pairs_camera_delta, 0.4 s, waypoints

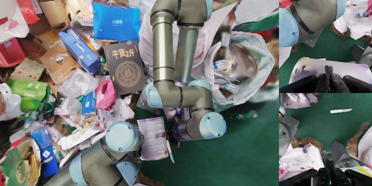R 133 199 734, -29 35 89, 17 94 -31, 1. L -3 207 663, 14 32 94, -11 -94 33, 0. Camera 1308, 0 -22 -98

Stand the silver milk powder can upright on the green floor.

R: position x=+18 y=+5 z=+16 rotation rx=-0.5 ry=-1.7 rz=-0.9 grip=-1 | L: position x=+24 y=+7 z=+17 rotation rx=+0.0 ry=-0.4 rz=-1.3
